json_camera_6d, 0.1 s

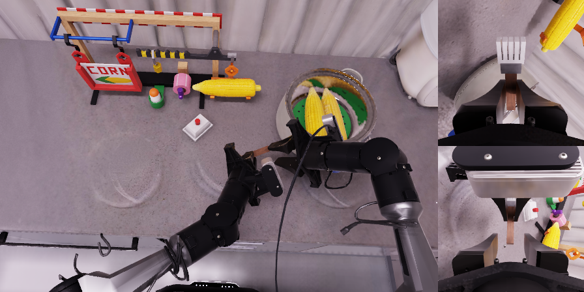R 135 18 643, -65 -1 76, -42 -82 -38, 35. L 76 30 684, 31 -52 80, -40 -83 -38, 12. Camera 772, 2 -40 -91
{"right": {"position": [0.135, 0.018, 0.643], "rotation": [-0.626, 0.567, -0.536, -0.424, -0.824, -0.377], "gripper": 0.035}, "left": {"position": [0.076, 0.030, 0.684], "rotation": [-0.862, 0.204, 0.465, -0.403, -0.832, -0.382], "gripper": 0.012}}

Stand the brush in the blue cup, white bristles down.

{"right": {"position": [0.129, 0.014, 0.664], "rotation": [-0.636, 0.558, -0.533, -0.415, -0.830, -0.373], "gripper": 0.034}, "left": {"position": [0.076, 0.030, 0.684], "rotation": [-0.862, 0.202, 0.465, -0.402, -0.831, -0.384], "gripper": 0.000}}
